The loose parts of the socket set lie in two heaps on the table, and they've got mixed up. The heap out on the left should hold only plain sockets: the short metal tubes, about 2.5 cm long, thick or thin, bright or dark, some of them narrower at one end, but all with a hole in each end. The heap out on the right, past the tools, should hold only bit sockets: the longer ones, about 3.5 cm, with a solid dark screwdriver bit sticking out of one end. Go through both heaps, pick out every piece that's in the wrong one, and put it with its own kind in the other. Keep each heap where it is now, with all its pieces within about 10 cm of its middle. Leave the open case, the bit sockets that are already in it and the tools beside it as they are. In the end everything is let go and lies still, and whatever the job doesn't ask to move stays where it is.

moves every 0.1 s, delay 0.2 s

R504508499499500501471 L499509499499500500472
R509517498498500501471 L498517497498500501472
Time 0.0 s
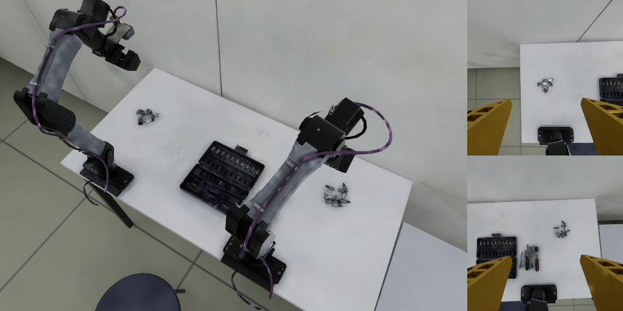C558 R563681364527587542585500447093 L410681456524588542586501449093

R516532498497499502485 L496531495498500501485
R524540497498499501500 L494535494500500501500
R531550498499498500500 L492544493501500500500
R536556501500496500500 L491550496502500500500
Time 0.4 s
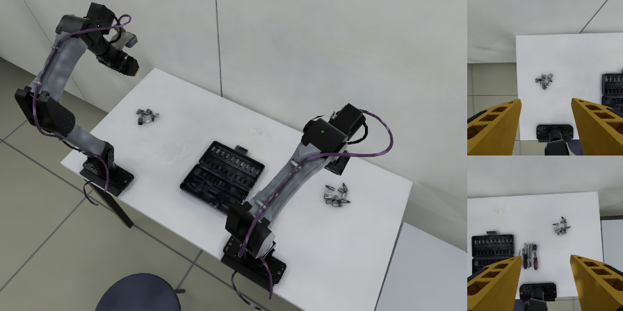C558 R565689362524590536584500445064 L410691454521591535586499449066

R538559504501495500500 L491554498502501500500
R540559506501494499500 L493554500503501500500
R537555507502494499500 L496547503504501499500
R534550507502494498500 L497543504504501499500
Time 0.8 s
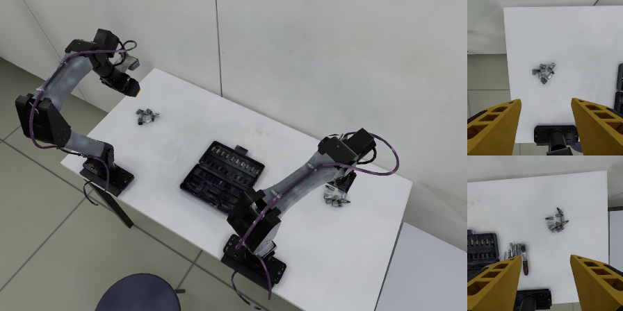C558 R576712358519594529583500444064 L405714448518594528586499450066

R530543507502495498500 L498536506505501499500
R526539507502495499500 L498532506504501499500
R521534506502496499500 L499526507504501499500
R517530505502496500500 L499522507504501499500
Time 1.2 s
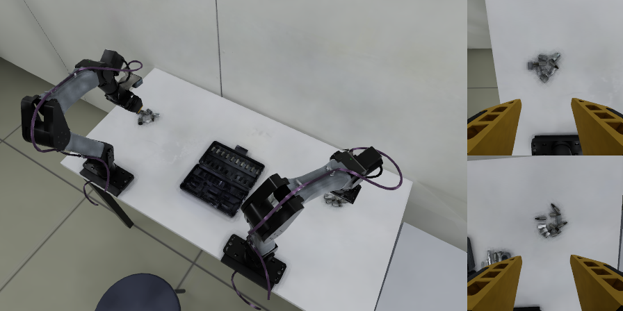C558 R584729357517595526584500446064 L404731446516595525586498449066

R511524505502497500500 L500518507504501499500
R507520505502497500500 L500516506503501499500
R503513504503497500500 L501509506
R502507503503498500500 L501504505
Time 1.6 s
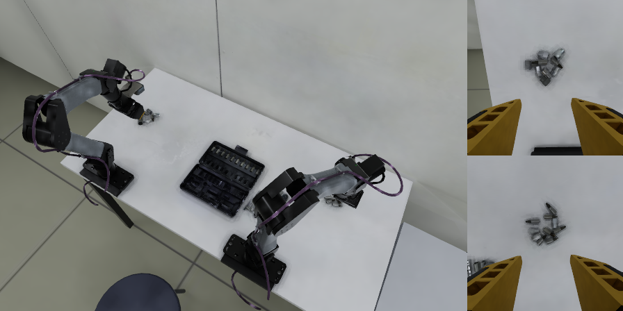C558 R588737357517595526585499447064 L403737446517595526586499449066

R501504503503498500500 L500501504
R500503503502498501500 L500501502
R498503502502498502500
R498503502502498502500
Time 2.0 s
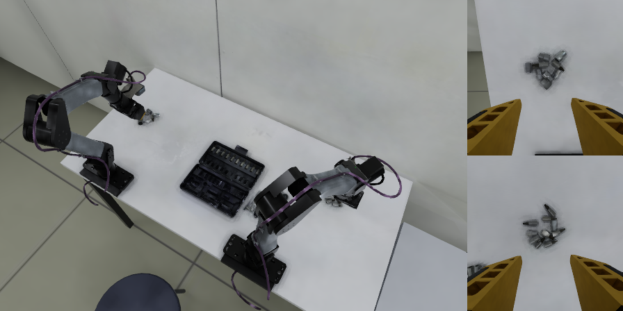C558 R589739358519595526585498447064 L403738448517594528586500448066

R498503502502498502500
R498503502502498502500
R498503502502499502500
R498503502502499502500
R498503502
R498503501
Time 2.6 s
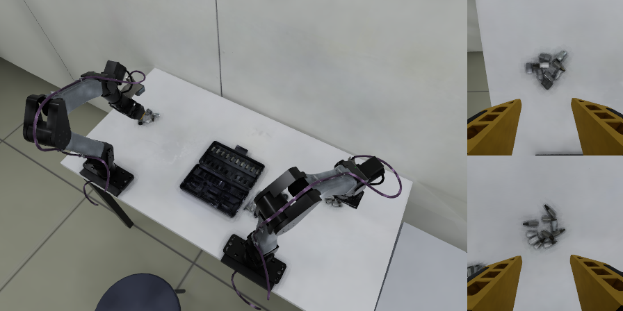C558 R589739358519594527585498448064 L403738448517594529586500448066

R497503501
R498503501
R498503501
R498503501
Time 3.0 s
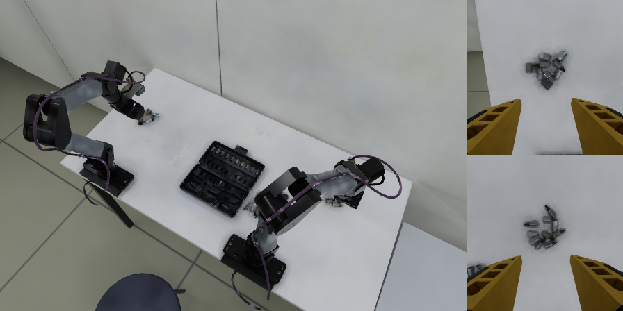C558 R589739358518594528585499448064 L403739448517594528586500448066

R498502501
R498502501
R498502501
R498502501
R498502501
R498502500
R499502500
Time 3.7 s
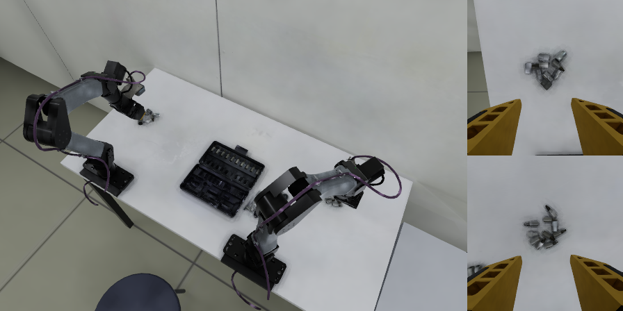C558 R589739358518594528585499448064 L403739448518594528585500448066

hold
hold
hold
hold
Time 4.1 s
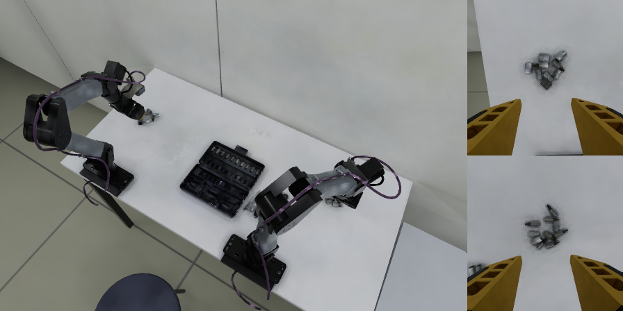C558 R589739358517594528585500448064 L403739448518594528585500448066

R508503504496500502460 L504502507498500501471
R515505509492500504460 L507503515495500503471
R526509515487501505476 L514505527493500505485
R531508515482502505495 L519499541495499506500
R524511512480502506500 L520500543496499507500
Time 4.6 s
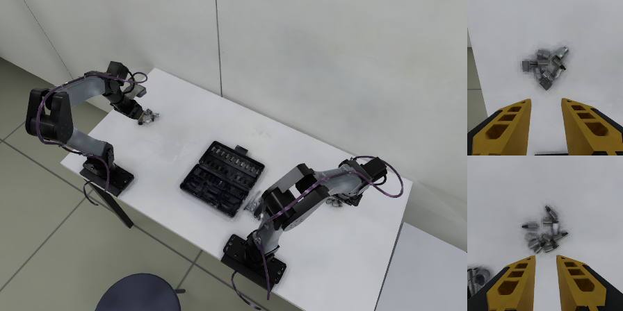C558 R593742360514596526585502448024 L404742449516596522585497448037

R515514506479503507500 L517503540495498509500
R504514496483504507500 L513506532495497509500
R498512492487504505500 L510508525494498509500
R494505490490503503500 L505508514496498507500
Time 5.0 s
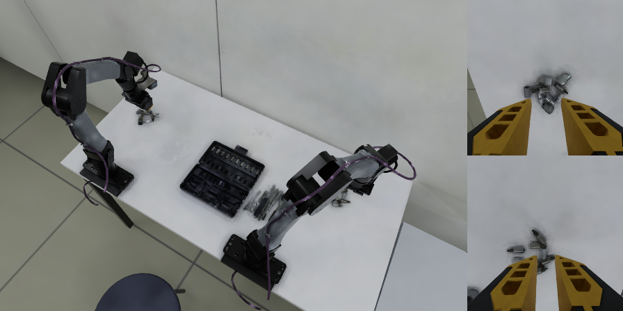C558 R603748367510598514586499449020 L411745462512598514585497447037

R495499492492503501500 L501508506497498506500
R496497494494502501500 L499503501498498505500
R495497495494502501500 L500499502500498504500
R495497495494502501500 L500497502500499504500
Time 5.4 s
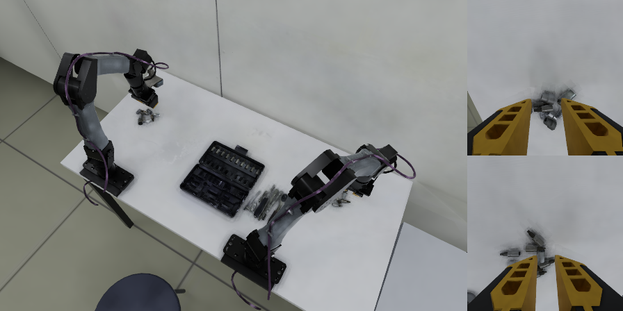C558 R604751366508599509585499447020 L413750467508599510585498448037

R495497495494502501500 L500496502501499504500
R495497495494501501500 L500496502501499504500
R495497495494501501500 L500496502501499503500
R495497495494501501500 L501496502500499503500
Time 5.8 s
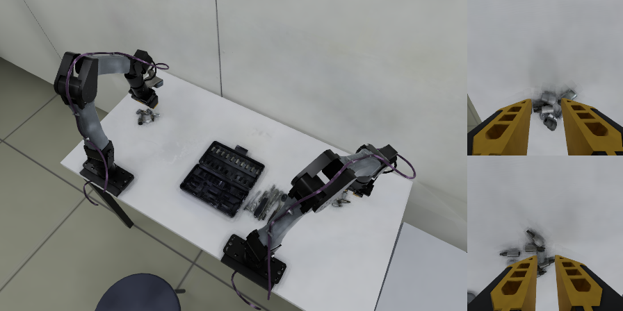C558 R604751366508599509585498447020 L413750467508599510585498448037

R495497495494501501500 L500496501500499503500
R495497495494501501500 L500496501500499503500
R496497496495501501500 L500496502500499503500
R497497497497501501500 L500496502500499503500
R498499498 L500496502501499503500
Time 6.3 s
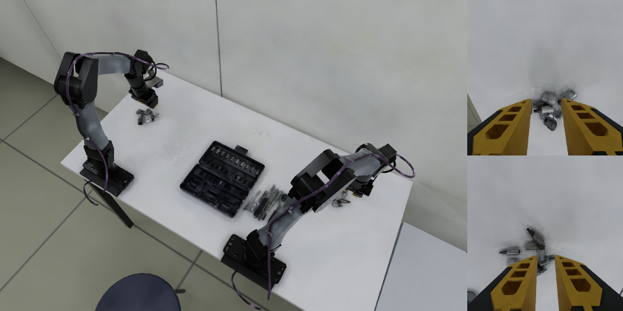C558 R603750366507600506585497447020 L413750467508599510585499448037

L500496502501499503500
L500496502500499503500
L500496501500499503500
L500496502500499503500
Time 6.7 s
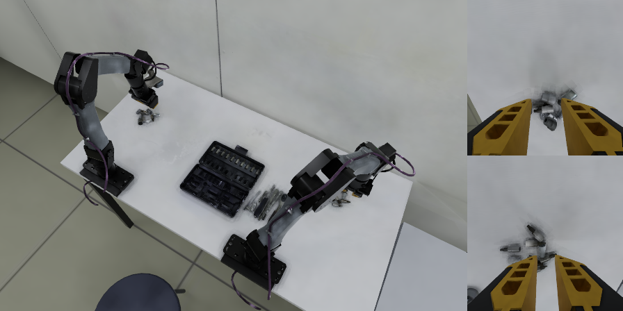C558 R602750365507600504585497447020 L413750467508599510585499448037

L500496502501499503500
L500496502501499504500
L500496502500499504500
L500496502500499503500
L500496502500499503500
L500496502500499503500
L500496502501499503500
L500496502501499503500
L500496502500499503500
R498504500499500501500 L500500500499505504500
R496508500498500503500 L501504498498510505500
R496511500498500503500 L500507498497509505500
R496511499498500503500 L500509498496507506500
R496510498498500503500 L499509498496504505500
R496510497498500503500 L500509498496503505500
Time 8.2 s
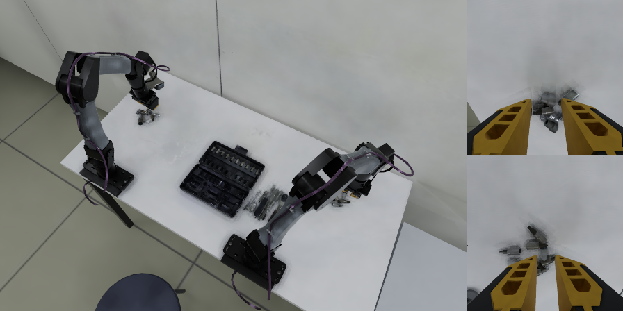C558 R602752365504600503585498447020 L413752466507600507583498444037

R496511497498500503500 L500508498497503505500
R496511497498500503500 L499508498497503505500
R496511497498500503500 L499508498497502505500
R496511497498500503500 L499509497496502505500
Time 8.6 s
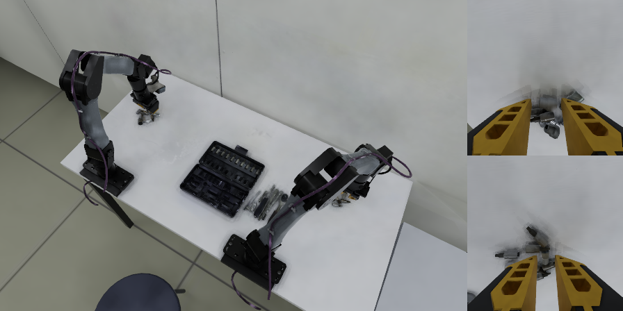C558 R601756365501600501585499447020 L412756464505600502582497443037

R497508497498500503500 L499506498497502505500
R497507497 L499506498497502505500
R497507497499500502500 L498509497496502505500
R496508497498500502500 L498511496495502505500
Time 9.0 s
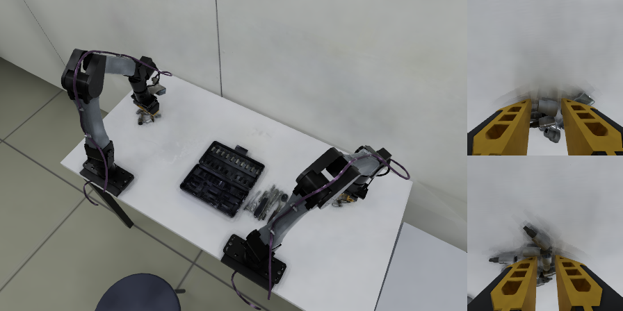C558 R600758365499600499585501447020 L412758464504600500582497442037

R495511496498500503500 L498511496496502505500
R494514496498500504500 L498510495496502505500
R494515495497500504500 L498510495496502505500
R494515495497500504500 L498510495496502505500
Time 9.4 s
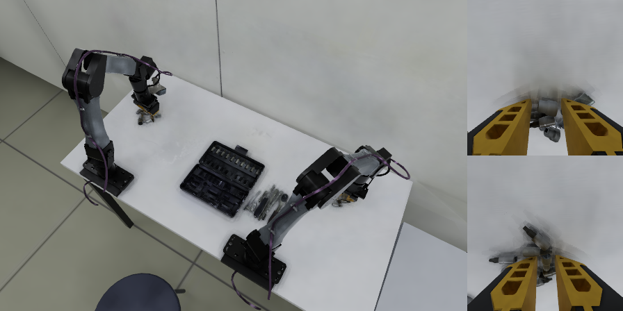C558 R600758365499600499585501447020 L412758464503600499582497442037

R494515495498500504500 L498510495496502505500
R494515496498500503500 L498510495496502505500
R494515496498500503500 L498510495496502505500
R494515496498500503500 L498510495496502504500
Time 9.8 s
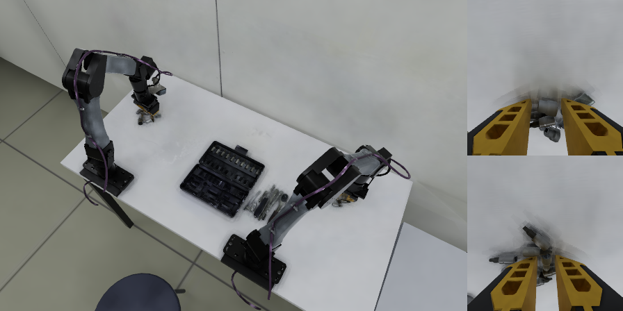C558 R600758365498600499585501447020 L412758464503600499582497442037

R494515496498500503500 L498510496497502504500
R494515496498500503500 L498510496497502504500
R494515495498500503500 L498510495496502504500
R494515495498500503488 L498510495496502504483
R494515496498500503488 L498510495496502504483
R493515496498500504494 L499510494496502503491
R493515496498500504500 L500510494496502503495
R493515496498500504500 L500510493496502503495
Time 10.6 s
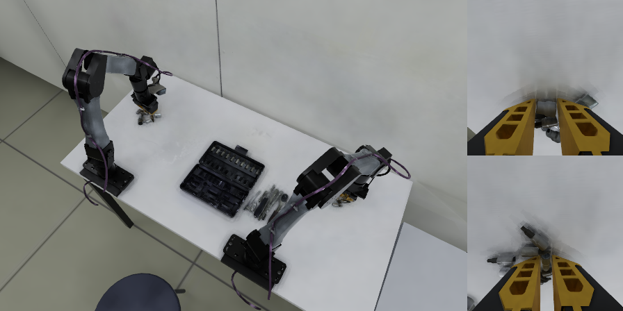C558 R600758364499600498585500447011 L412758464501600500582499442026

R493515496498500504500 L500510493495501503495
R493515496498500504500 L500510493495501503505
R493515496498500504500 L500510493495501503500
R493515496498500504500 L500510493495502503500
R493515496498500504500 L500510493496501503500
R493515496498500504500 L500510493496501503500
R493515496498500504500 L500510493496502503500
R493515496499500504500 L500510493495502503500
R493515496499500503500 L500510492495501503500
R496506498500500501489 L501501496498501502490
R498496499502500499489 L503492500502501500490
R502479502505500494490 L505474505508501498490
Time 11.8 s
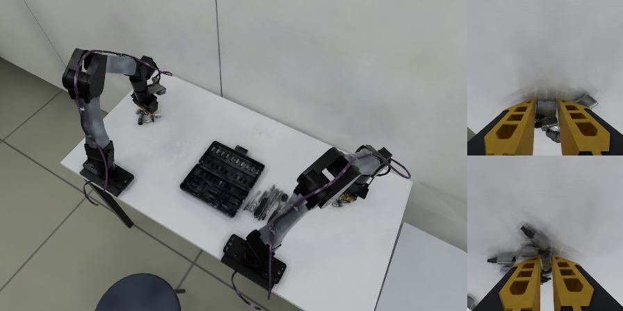C558 R600758364499600498585500447011 L412758464501600500582499442025

R506461505508499490490 L507457510514501496490
R498438506507496490490 L511442514510496497490
R490420508507492491490 L514438515504491499490
R460432510504488495490 L515468513496486501490
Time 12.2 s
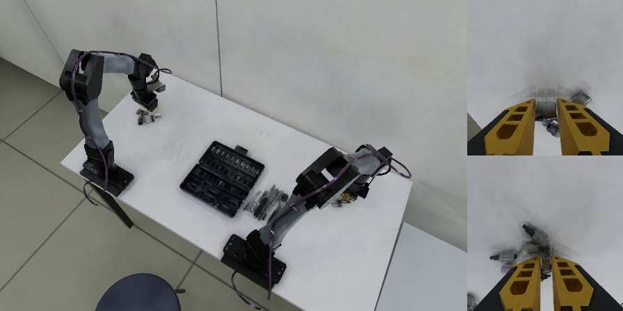C558 R601755365501600499585499447011 L412753467504600506582501442025

R434451512501485497490 L513500506490482503490
R412475510498483500490 L504533489484481505490
R406490508497483502490 L499543482484481506490
R411496506497484501490 L499533486490486504490
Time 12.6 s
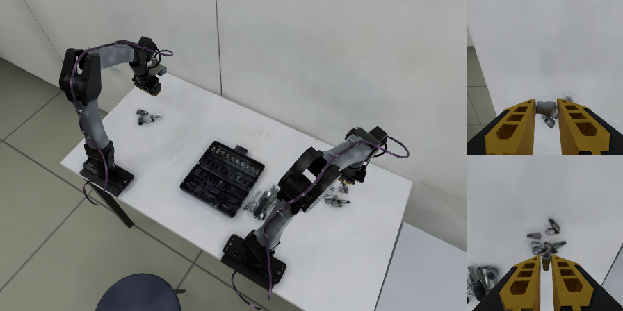C558 R590736371508600505590495458011 L417744475505599510588500452025

R416495507498485499490 L500529490495491503490
R417494507499485499490 L502524494497495502490
R418494507499484499490 L503521496499497502490
R419495506499484499490 L503512498
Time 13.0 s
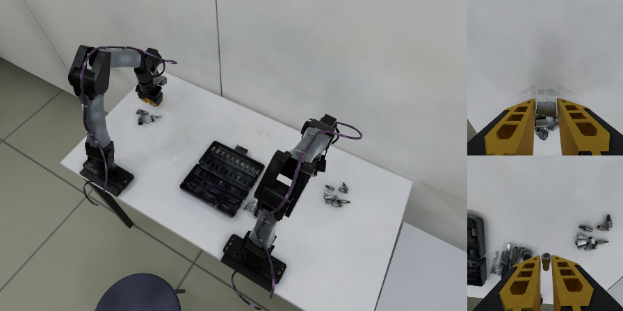C558 R558736377504600503598496480011 L416755471501600500593499463025

R420496505499484499490 L503507497
R420497504499484499490 L502505496
R421497503499485499490 L502505496
R422496505499485499490 L502505496
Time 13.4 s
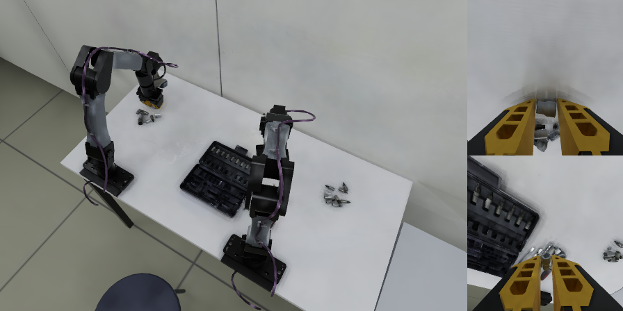C558 R529735383504600503600496505011 L416758471501600500594499465025

R424496510498484499490 L502505496
R424498514498484500490 L502505496
R424499513498484500490 L502505496
R423499511498484500490 L502505496
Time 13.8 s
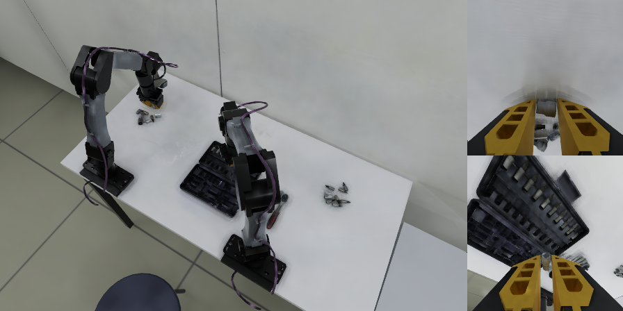C558 R497735388503600502595497532011 L416758471501600500594499465025

R422498511498483500490 L502505496
R423498510498484500490 L502505496
R425499509497484500490 L502505496
R433505507498485501490 L502505496
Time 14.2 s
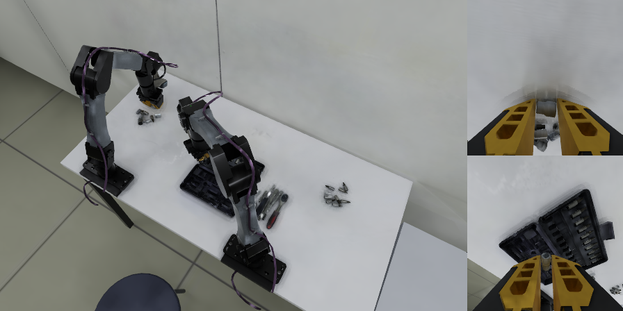C558 R472735393502600503587497549011 L416758471501600500594499465025

R439512505498485502490 L502505496
R461528500499485502490 L502505496
R475540499499485502490 L502505496
R489546499499485502490 L502505496
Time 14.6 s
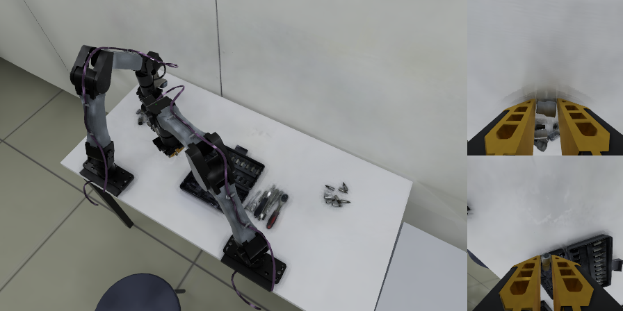C558 R447737398500600505577497564011 L416758471501600500594499465025

R492549503501486504490 L502505496
R493545505501489504490 L502505496
R492539505502492505490 L502505496
R490530507502495506490 L502505496
